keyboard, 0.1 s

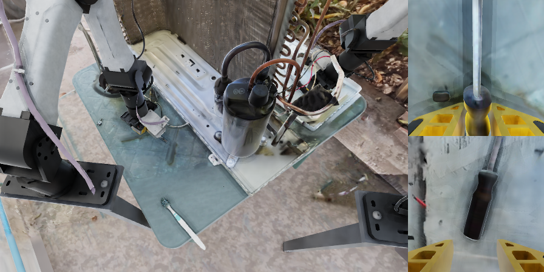R 319 656 498, -25 95 18, 72 6 69, 36. L -247 709 397, -5 100 -7, -59 -9 -80, 18. Camera 722, -6 89 45, 100 7 0

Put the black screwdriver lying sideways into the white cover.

R> d11 r14 s8 e1 j2 z6 L> d3 r20 s3 x18
